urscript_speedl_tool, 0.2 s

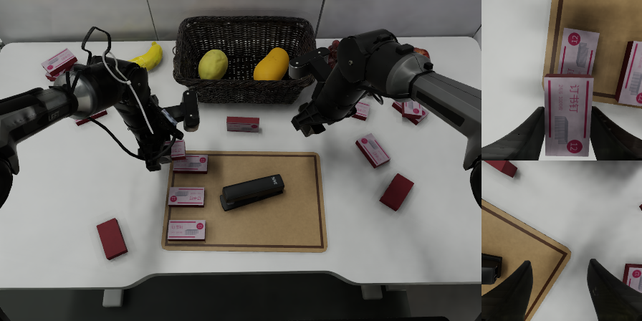R 139 593 377, -12 98 12, 86 4 51, 48. L -147 630 345, 13 99 4, 13 2 -99, 36. Camera 699, 0 89 45, 100 1 0

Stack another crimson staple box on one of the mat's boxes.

speedl(in_tool([-0.034, 0.272, 0.004, -0.18, 0.13, 0.97]), a=5) # right
rq_move(132) # right
speedl(in_tool([0.022, 0.001, 0.008, -0.06, 0.01, 0.32]), a=5) # left
rq_move(193) # left
